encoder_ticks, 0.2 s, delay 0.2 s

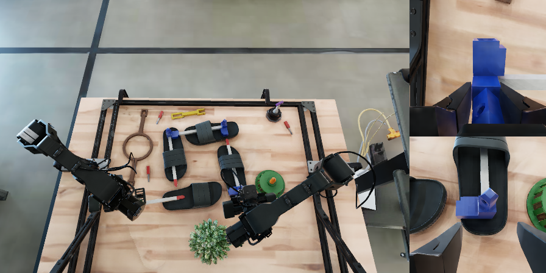R joints 32 117 88 -76 33 114, -89 -128 111, 58 11 -81, 19 -98 0, 46. L joints -34 79 52 -70 6 -135, -122 311 107, -3 13 -99, 20 -97 -13, 22. Camera -294 14 1054, 43 0 -90, 1 -100 0
2409,3374,3054,1178,2426,3344,46,1663,2944,2642,1255,2119,511,22

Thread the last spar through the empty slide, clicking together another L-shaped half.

2385,3372,2994,1253,2433,3318,46,1679,2946,2634,1262,2116,537,0
